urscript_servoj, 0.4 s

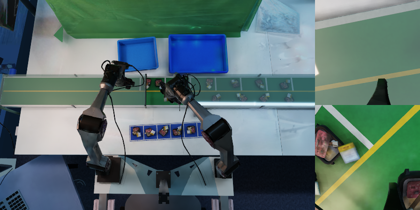R joints 38 116 -96 1 66 83, 343 -24 96, 8 8 -99, -71 -70 -11, 38. L joints -12 113 -89 0 67 -1, 399 216 94, 6 -1 -100, -19 -98 0, 54. Camera 13 2 1231, 24 3 -97, 2 -100 -2
servoj([0.6632, 2.0182, -1.6680, 0.0248, 1.1563, 1.4504]) # right
rq_move(159) # right
servoj([-0.2153, 1.9637, -1.5545, -0.0045, 1.1707, -0.0125]) # left
rq_move(118) # left

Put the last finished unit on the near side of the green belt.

servoj([0.6833, 2.1466, -1.7819, 0.0321, 1.1866, 1.5007]) # right
rq_move(235) # right
